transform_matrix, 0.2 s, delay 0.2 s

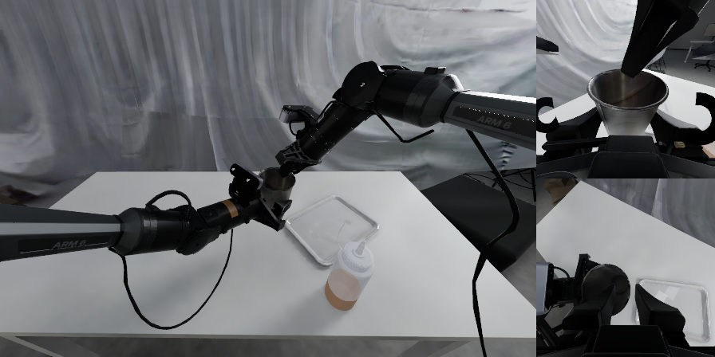R 387 -31 242, 28 47 -84, 67 -72 -18, 31. L 367 2 177, 71 -65 -27, -68 -73 -7, 74. Camera 10 3 487, 81 4 -59, 4 -100 -1
right matrix: 0.692 0.665 0.281 0.387 0.504 -0.724 0.471 -0.031 0.517 -0.184 -0.836 0.242; gripper: 0.031
left matrix: 0.150 -0.684 0.714 0.367 -0.235 -0.726 -0.646 0.002 0.960 -0.071 -0.269 0.177; gripper: 0.074

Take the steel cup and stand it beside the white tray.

right matrix: 0.582 0.695 0.422 0.315 0.430 -0.703 0.566 -0.093 0.691 -0.148 -0.708 0.270; gripper: 0.032
left gripper: 0.033
